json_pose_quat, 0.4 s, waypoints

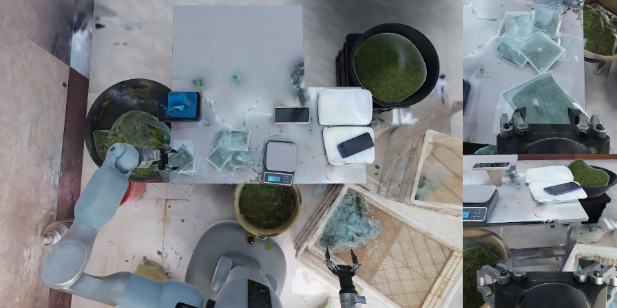R 297 -336 133, 78 20 -59, 26 -97 1, 104. L 410 471 159, 18 -38 -91, -91 -42 0, 65. Camera 420 199 1253, 9 5 -99, 35 -94 -1
{"right": {"position": [0.297, -0.336, 0.133], "rotation": [0.055, -0.885, -0.117, -0.447], "gripper": 0.104}, "left": {"position": [0.410, 0.471, 0.159], "rotation": [0.115, 0.824, -0.525, 0.182], "gripper": 0.065}}

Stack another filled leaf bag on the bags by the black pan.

{"left": {"position": [0.411, 0.472, 0.126], "rotation": [0.115, 0.824, -0.524, 0.183], "gripper": 0.059}}
